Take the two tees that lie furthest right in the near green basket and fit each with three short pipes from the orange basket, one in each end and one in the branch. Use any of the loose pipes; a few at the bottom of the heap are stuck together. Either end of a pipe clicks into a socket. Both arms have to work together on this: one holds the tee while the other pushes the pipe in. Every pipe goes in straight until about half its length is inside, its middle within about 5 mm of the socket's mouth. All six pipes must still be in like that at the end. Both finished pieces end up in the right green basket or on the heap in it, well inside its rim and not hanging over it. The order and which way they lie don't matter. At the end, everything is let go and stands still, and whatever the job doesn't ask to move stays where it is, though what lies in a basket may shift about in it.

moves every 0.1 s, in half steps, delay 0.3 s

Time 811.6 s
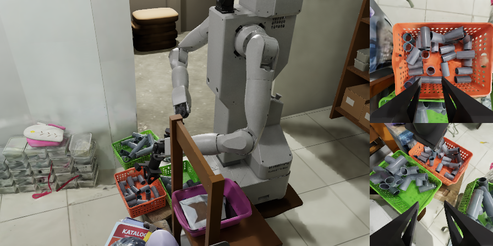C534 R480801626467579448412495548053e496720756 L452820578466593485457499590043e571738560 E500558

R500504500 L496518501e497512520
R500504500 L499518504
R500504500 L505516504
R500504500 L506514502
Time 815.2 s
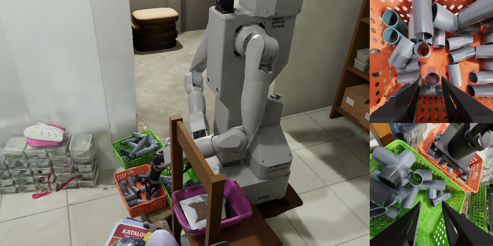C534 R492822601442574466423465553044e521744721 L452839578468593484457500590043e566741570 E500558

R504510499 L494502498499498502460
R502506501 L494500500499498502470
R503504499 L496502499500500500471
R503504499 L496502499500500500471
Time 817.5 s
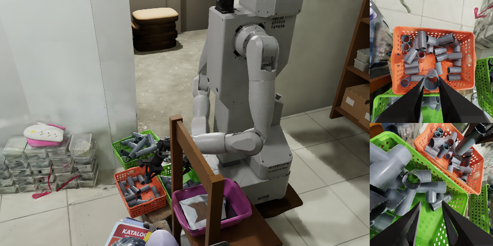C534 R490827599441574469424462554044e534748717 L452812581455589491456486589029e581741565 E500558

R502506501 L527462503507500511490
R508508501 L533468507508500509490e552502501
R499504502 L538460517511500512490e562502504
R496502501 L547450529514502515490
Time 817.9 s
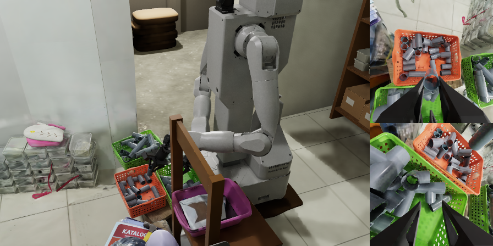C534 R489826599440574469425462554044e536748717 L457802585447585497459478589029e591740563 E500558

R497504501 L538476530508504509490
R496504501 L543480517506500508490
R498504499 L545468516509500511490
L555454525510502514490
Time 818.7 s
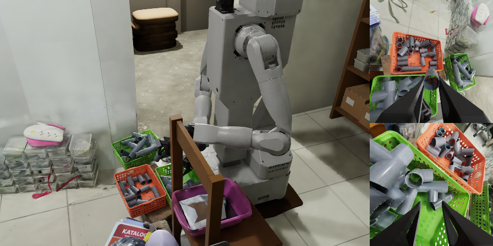C534 R491827599441575469424463554044e537748717 L469784592433574508466460585029e610737561 E500558

L531484519504502508490
L525494508501500503490
R500504500 L520496505501500503490
L515494505503500503490
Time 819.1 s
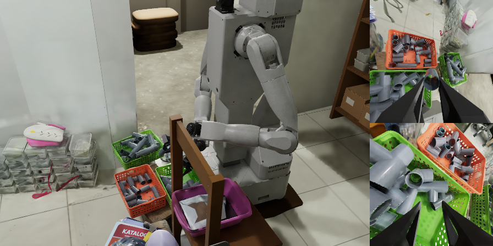C534 R491827599441575469424463554044e537748717 L475779597428569512469453583029e618735562 E500558

L517494506503500503490
L517498506503500503490
R500504500 L515498505
L515498505501502503490
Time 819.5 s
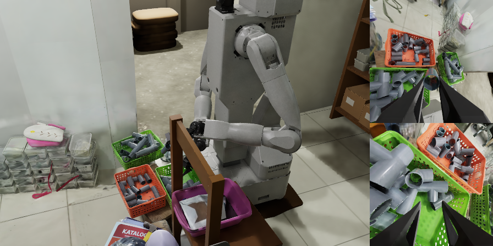C534 R491827599441575469424463554044e537748717 L478777598427567512469452582029e622734562 E500558

L512496502
R499504502 L509500499
R500504500 L505504498
R500504500 L503506497
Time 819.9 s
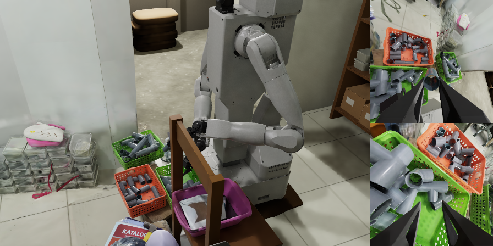C534 R491827599441575469424463554044e537748717 L480775600426565514471449581029e624733562 E500558

R500504500 L503506497
R500504500 L503506497
R500504500 L503506499
R500504500 L500504500
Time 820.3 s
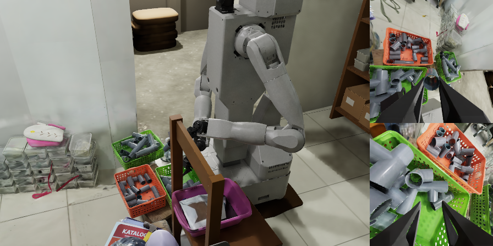C534 R491827599441575469424463553044e537748717 L481775600426565514471449581029e625732561 E500558

R500504500
R499504502
R500506500
R500506500
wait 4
R496510501498498499500
R491516501494496498500
R482526502491492497500
R471530505488490498500 L500504500
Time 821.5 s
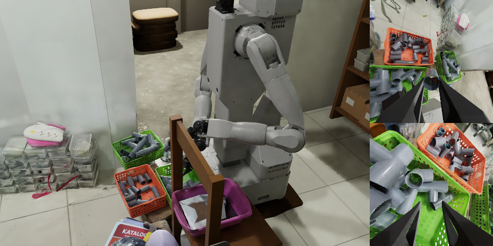C534 R491827599441575469424463553044e537748717 L481775599426565514471450581029e625732561 E500558

R465534509488492498500 L500504500
R467532510490494499500e484500509 L500504500
R477530505492494499500 L500504500
R487530502494496498500 L500504500
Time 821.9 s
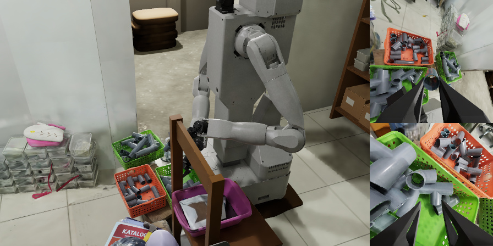C534 R489831598446574460420469552044e534748718 L481775599426565514471450581029e625732561 E500558

R488526498 L500504500
R487522495 L500504500
R488518492 L500504500
R491518490 L500504500
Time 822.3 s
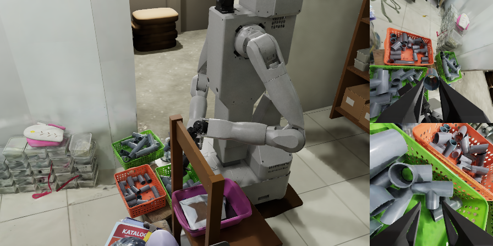C534 R485837600448573455418473551044e531747719 L481775599426565514471450581029e625732561 E500558

R492520493 L500504500
R494520494 L500504500
R496516494 L500504500
R496512492 L500504500
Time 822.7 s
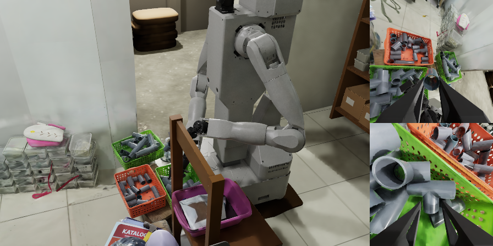C534 R483841600448573455418473551044e531747717 L481775599426565514471450581029e625732561 E500558

R498506493500500500460 L500506500
R499504496500500500460 L500504500
R501492496498500499463 L500506500
R503484497497500501463 L500506500
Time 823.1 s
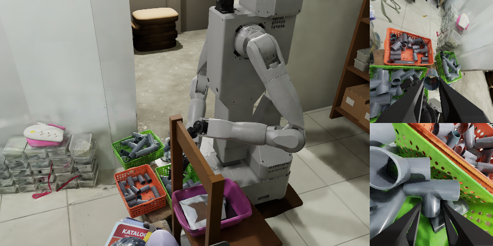C534 R482843600448573455418473551041e531747715 L481775599426565514471450581029e625732561 E500558

R506470500500500500463 L500506500
R506456502 L500504500
R508440501 L500504500
R511430499 L500504500
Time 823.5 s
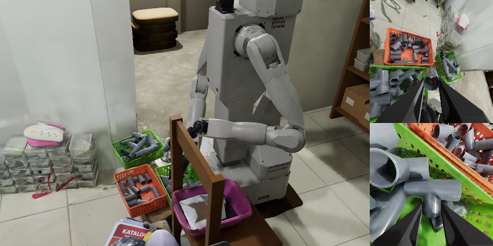C534 R482841599448573455418472551038e530747716 L481775599426565514471450581029e625732561 E500558

R504446499 L500504500
R504448506494500498490e512502532 L500504500
R508440509491500495490e515502541 L500504500
R513454511493500496490 L500504500
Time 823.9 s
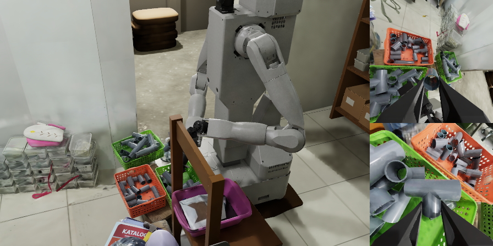C534 R484830600448573455418472550038e530747722 L481775599426565514471450581029e625732561 E500558

R514466522491500489490 L502504501
R514464526485500482490 L500504500
R515462537477500480490 L500504500
R512472546474500478490 L500504500
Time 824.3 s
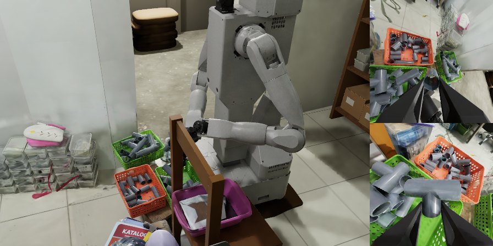C534 R485818600450572451417477552038e532746728 L481775599426565514471450581029e625732561 E500558

R517482550471500473490 L500504500
R519484551471500473490 L500504500
R510484546471500473490 L500504500
R503486539471500473490 L500504500
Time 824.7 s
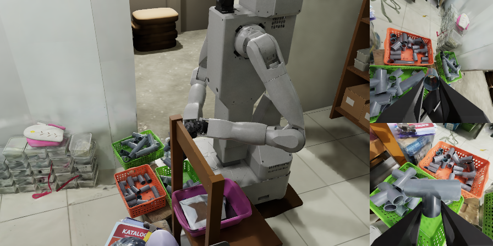C534 R488811605461570440415499553038e532743739 L481775599426565514471450581029e625732561 E500558

R488490534470502475490e511488542 L500504500
R478490528470502475490e509492530 L500504500
R469498521471500473490 L500504500
R463502515471500473490 L500504500
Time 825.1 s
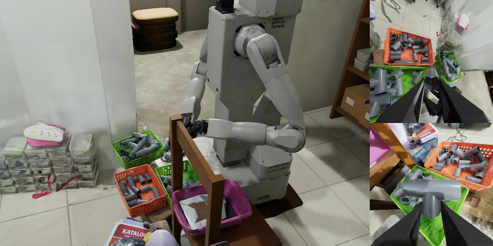C534 R489807613475562426418526550038e534739751 L481775599426565514471450581029e625732561 E500558

R451506515473502474490 L511514506
R446502511472502476490 L520522509
R460500505481502487490 L519522506
R465500505485502488490 L517526512
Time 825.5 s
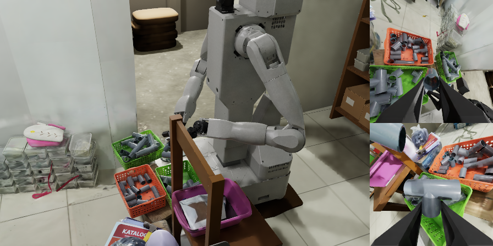C534 R485805616486549414426552542038e534738755 L481775599425565514471450581029e626732561 E500558

R473498499484500486490 L511526510
R478496497485500488490 L508524509
R480498495490500492490 L508524509
R481500500492502493490 L503520510502502501490
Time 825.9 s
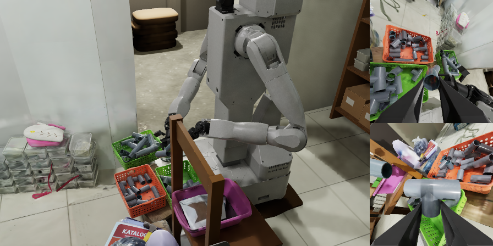C534 R477806619490539408433565535038e531738754 L483777601425565514472449581029e628731562 E500558

R484498499491502495490 L501518509
R486496497491500495490 L501518509
R492498497 L497516509
R492498497 L490514509
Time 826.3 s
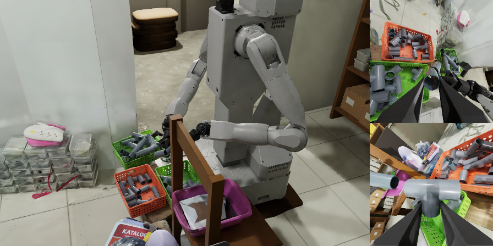C534 R474806619492533406437572531038e530738752 L485781602425565515472449582029e628731562 E500558

R493498496 L491512508
R495498496 L490506503
R497498497 L493502502
L496502501
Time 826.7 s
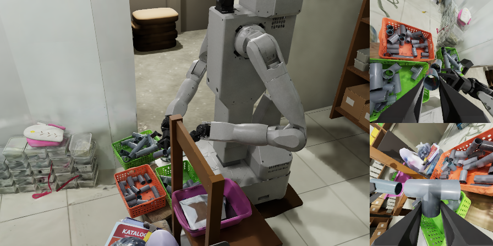C534 R473806619493532405439573529038e530738751 L485784604426565515472449582029e628732563 E500558

L497502501
L497504501
L497504501
L497504501
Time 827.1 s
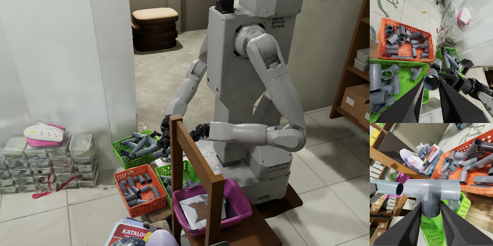C534 R473806619493531405439574529038e530738751 L484784604426565515472449581029e627733564 E500558

R500504500
R500504500
R500504500
R500504500
R500504500 L500504500
R500504500
R500506500 L497508501
R500506500 L492514504
R500504500 L487520506501500498490
R500506500 L484522509501502496490
R500504500 L482522511
R500504500 L482520511
R500506500 L483514511
R500504500 L485508512
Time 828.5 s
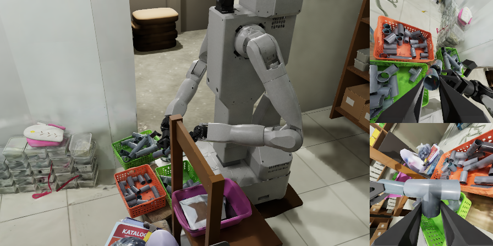C534 R473806619493531405439574529038e530738751 L481787606426565515472449581029e624735565 E500558

L485500512
R505502498 L483494511
R505502498 L485494512
R505502498 L487494513503500503490
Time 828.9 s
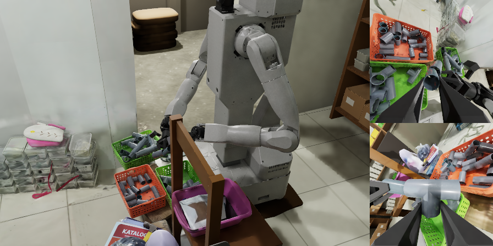C534 R472806619492532405439573530038e530738751 L478789607426566515472449581029e621737567 E500558

R504504499 L494502506509500511490
R502508501 L501512503512500515490
R504510501 L506520500514500520490
R504510501 L513526498516500520490
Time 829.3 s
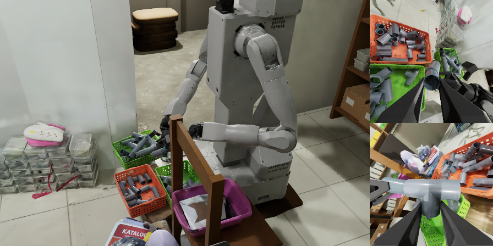C534 R471805619492530405439574529038e529738751 L476787609425565516472448581029e620738569 E500558

R502508501 L508530501515502518490
R502506501 L502532505510502514490
R495504502 L493532508506500506490
R495502502 L488530511e490518524
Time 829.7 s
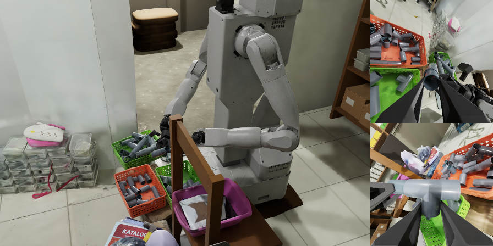C534 R471805619492530405438573528038e529738751 L475790609417551522481437575029e622737569 E500558

L487520513e490516522
R501496496 L488516511
R504496495 L492518510
R506498494 L496518507
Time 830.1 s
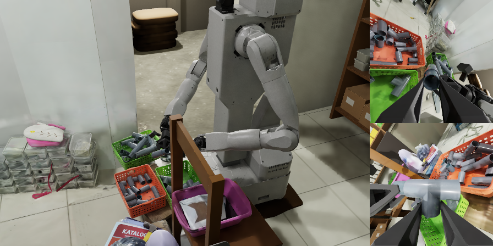C534 R471806620492532406439573530038e529738751 L474793611414545524485433572029e622738571 E500558

R509496492 L499514504
R510494491 L501512503
R510494491 L503512503
R510496491 L503512503
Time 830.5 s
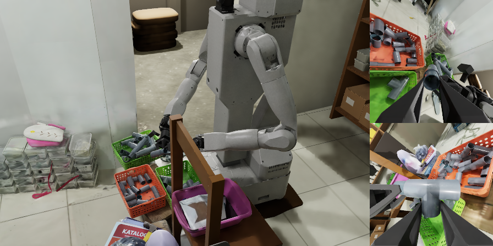C534 R469807621491533406439572532038e529738751 L472794612414545524485432572029e621739573 E500558

R510496491 L510504497
R510496491 L518498491
R509498492 L515500493
R508504494 L511506498
R503508499 L508512501
R499508502 L506512500
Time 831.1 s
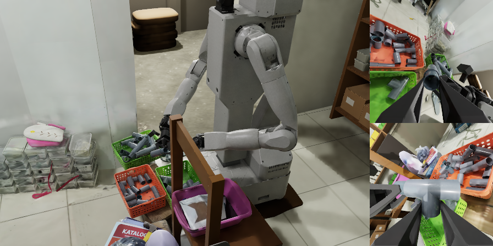C534 R470805620491531405438573530038e529738751 L473792611414545524485432572029e621739573 E500558

R499508502 L506512502
R501508503 L506512502
R499506502 L504510499
R499504502 L504510499
R499504502 L504510501
R499504502 L502508501
R497504501 L502508501
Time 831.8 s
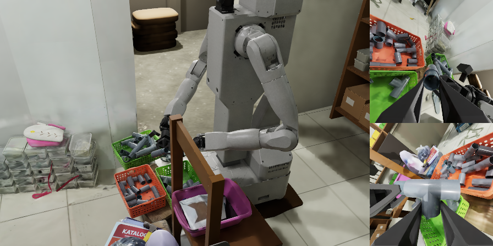C534 R471805619492531405439573529038e529738751 L474793610414545524485433572029e622738572 E500558

R497504501 L502506501
L502506501
L502506501
L502506501
L502506501
L500506500
L500504500
L500504500
L500504500
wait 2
L500504500
L500504500
L500504500499500502521
L500504500499500502521
L500504500499500502519
R492512504
R492510504 L497496503
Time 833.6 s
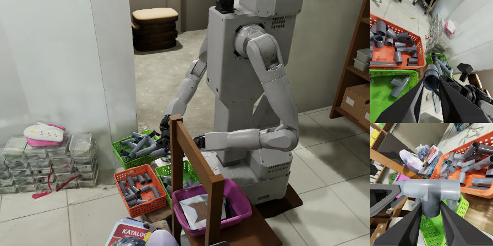C534 R471805619493530405438574528038e529738751 L474793610414546524484433572038e622738572 E500558

R494510504
R494512506 L497500497
R494512506 L504496493
R496510507 L513492492
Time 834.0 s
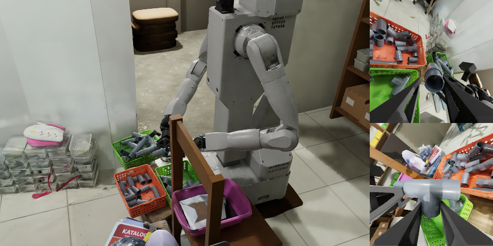C534 R472804618493529405438574527038e529738751 L474794611415546524484433572048e622738572 E500558

R496508505 L524486485499500497500
R497506501 L529480476
R500506500502498507490 L526468456497500490500
R504506499504496512490 L521462444496500486500
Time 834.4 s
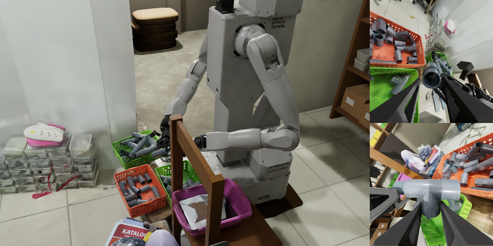C534 R472805618493530405438574528038e529738751 L476793611414546525485432572048e624737571 E500558

R504504499503496510490 L511472462497500490500
R504502499502494511490 L498476457496500488495
R501500498502492518490 L490474450496500480495
R496498499501492515490 L487474458497500484500e484502484
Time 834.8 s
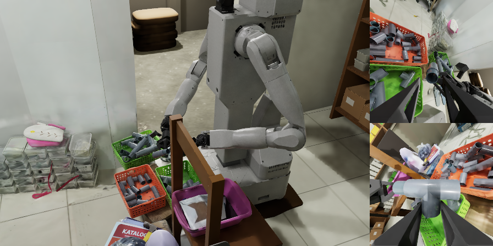C534 R473806618493532405435571529038e529738751 L480786603417551523480435573048e628733566 E500558

R501498498503490522490 L464478450493500485500e462514489
R505500498505486529490 L459504454492500474500
R507502498506486532490 L447528469495500471500
R503502497505486529490 L433538479494498475500
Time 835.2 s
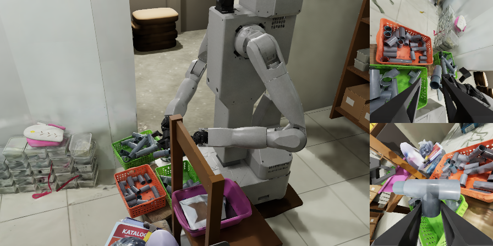C534 R474806618494533406427563527038e528738752 L479782594425562522472440575044e625732561 E500558

R499500497503490522490 L446538490496498480500
R499500497502492520490 L451542502498500482500
R501500498503490522490 L453550501496500482500
R504502499505490523490 L448562499495498477500
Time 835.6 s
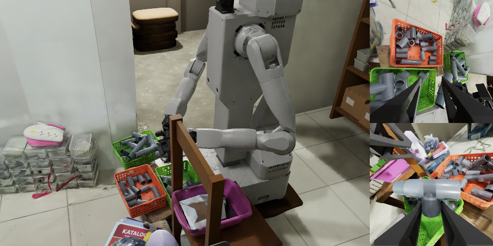C534 R476807618497536407414546521038e525736753 L471789588439577517460451578044e612737562 E500558

R500500500502494513490 L456532500500498487500
R499498497502494513490 L456530504499500489500
R501500498504492520490 L458546505497500484500e427508504
R503502497504490525490 L453566496493498477500e407508506
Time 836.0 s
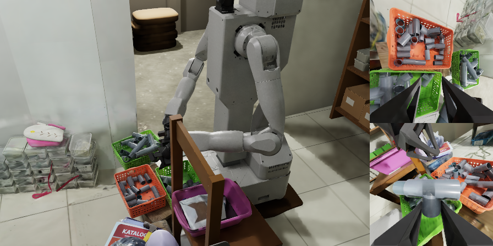C534 R477807618498538408407534516038e523735753 L464799587451586514454460579044e598741566 E500558

R499500497501494515490 L456532498498498487500
R499500497502494513490 L453526496498498489500
R501500498502492518490 L453542501497500484500
R503500499505488523490 L453566496493500477500e401496512
